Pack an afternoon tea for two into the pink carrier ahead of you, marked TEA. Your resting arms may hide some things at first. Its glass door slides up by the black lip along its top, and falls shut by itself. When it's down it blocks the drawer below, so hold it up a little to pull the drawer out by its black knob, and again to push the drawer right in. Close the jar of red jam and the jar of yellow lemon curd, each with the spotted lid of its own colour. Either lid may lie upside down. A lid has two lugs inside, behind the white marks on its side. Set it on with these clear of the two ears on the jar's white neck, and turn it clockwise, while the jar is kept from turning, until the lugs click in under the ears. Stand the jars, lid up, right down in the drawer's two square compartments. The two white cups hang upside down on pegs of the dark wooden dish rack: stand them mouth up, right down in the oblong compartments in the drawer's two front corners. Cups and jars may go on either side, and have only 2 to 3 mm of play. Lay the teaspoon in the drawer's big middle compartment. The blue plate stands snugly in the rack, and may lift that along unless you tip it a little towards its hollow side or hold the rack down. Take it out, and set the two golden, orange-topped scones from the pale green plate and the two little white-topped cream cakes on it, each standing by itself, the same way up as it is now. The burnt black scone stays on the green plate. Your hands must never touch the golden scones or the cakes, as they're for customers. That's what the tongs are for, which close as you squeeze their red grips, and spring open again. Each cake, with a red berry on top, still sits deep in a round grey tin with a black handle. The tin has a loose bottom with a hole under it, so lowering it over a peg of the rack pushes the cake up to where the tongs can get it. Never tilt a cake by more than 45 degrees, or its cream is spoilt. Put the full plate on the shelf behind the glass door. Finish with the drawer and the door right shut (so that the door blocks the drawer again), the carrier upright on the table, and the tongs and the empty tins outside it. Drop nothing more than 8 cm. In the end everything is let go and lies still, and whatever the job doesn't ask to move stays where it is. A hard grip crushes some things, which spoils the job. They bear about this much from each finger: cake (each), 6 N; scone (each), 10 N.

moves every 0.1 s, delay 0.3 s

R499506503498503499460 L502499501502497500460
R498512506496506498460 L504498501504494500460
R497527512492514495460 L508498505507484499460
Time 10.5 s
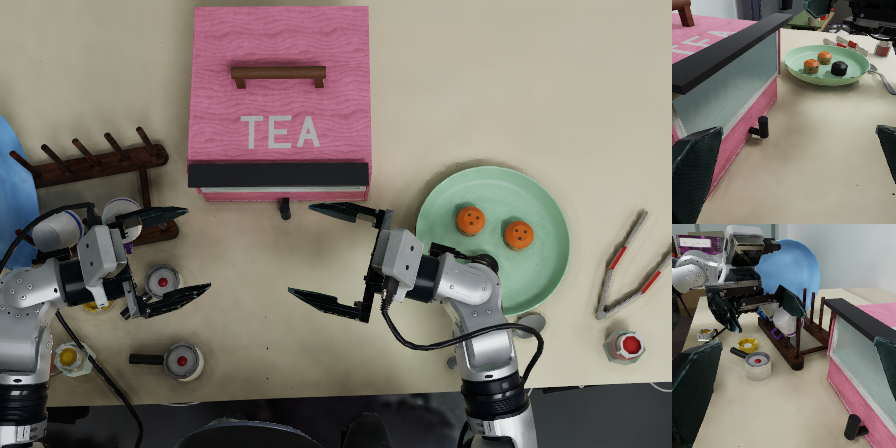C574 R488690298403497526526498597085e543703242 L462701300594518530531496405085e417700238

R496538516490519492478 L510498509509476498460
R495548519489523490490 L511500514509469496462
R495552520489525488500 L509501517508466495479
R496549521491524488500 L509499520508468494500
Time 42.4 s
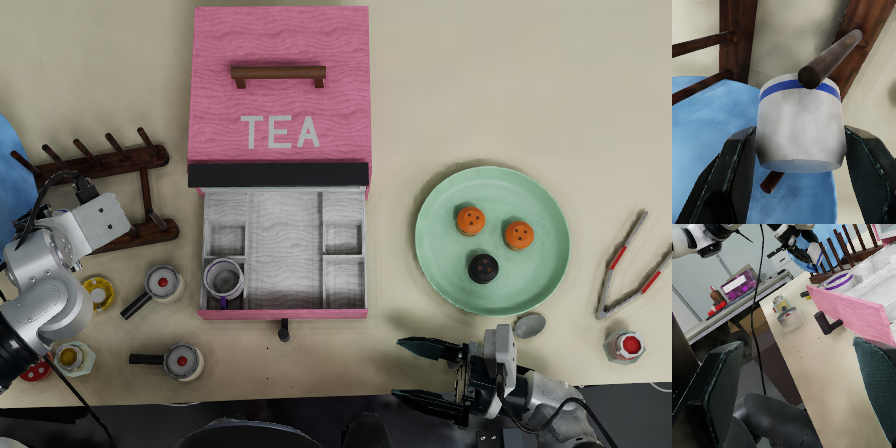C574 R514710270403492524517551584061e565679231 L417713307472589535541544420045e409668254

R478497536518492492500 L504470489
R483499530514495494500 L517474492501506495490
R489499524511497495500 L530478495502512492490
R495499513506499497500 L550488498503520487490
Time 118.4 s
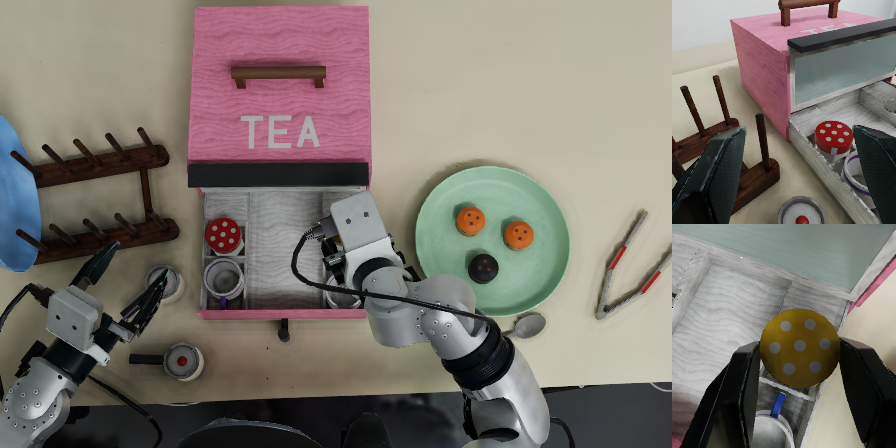C574 R501712310475569568593499536041e544695255 L447700297550518585586501449058e405678217

R498504499
R500504499
R500503499
R500504499
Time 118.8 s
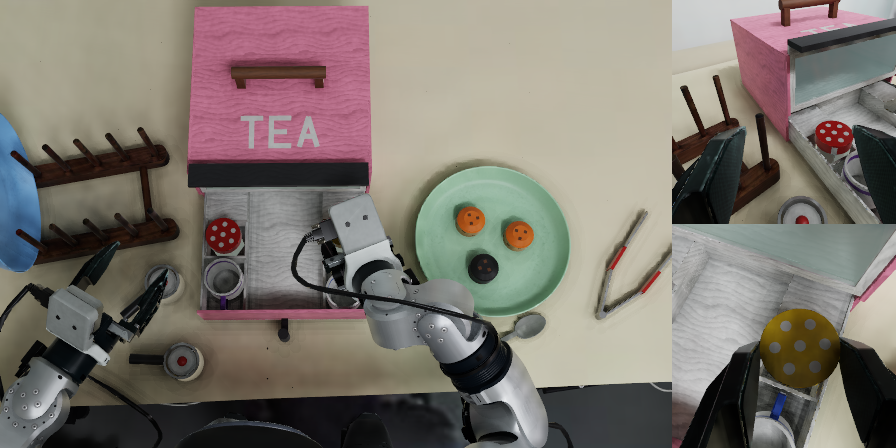C574 R501715310475569568593499536041e544696254 L447700297550518585586501449058e405678217

R500504500
R500505500
R499507500
R499508500
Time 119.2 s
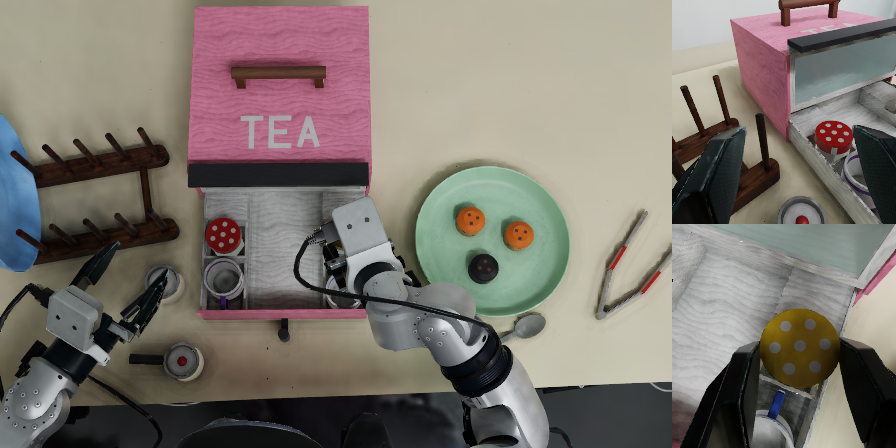C574 R501716310474569567593500536041e544696253 L447700297550518585586501449058e405678217

R499508500
R498507500
R498507500
R498507499
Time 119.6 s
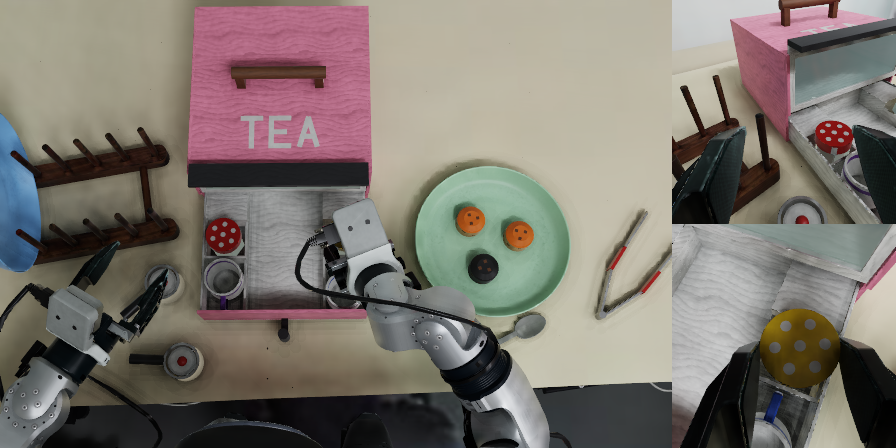C574 R501718310474569568593499536041e544697252 L447700297550518585586501449058e405678217

R498505499
R498502499
R498501499
R498501499
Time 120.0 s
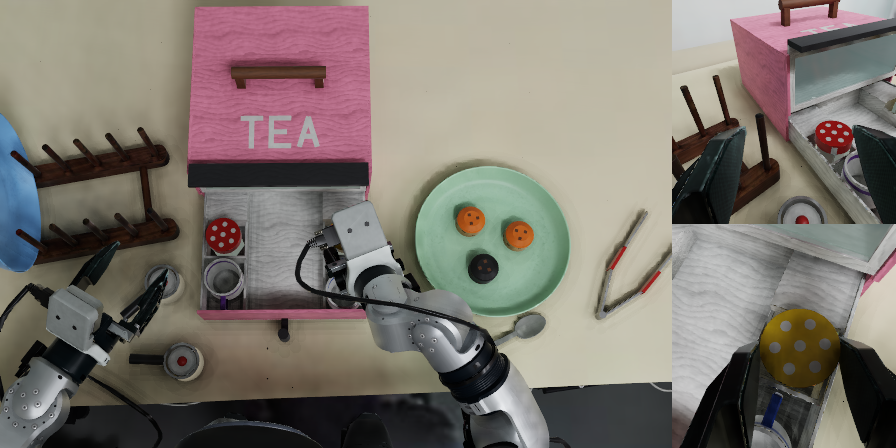C574 R501721310474569568593499536041e544698251 L447700297550518585586501449058e405678216

R498501499
R498501499
R499501499
hold
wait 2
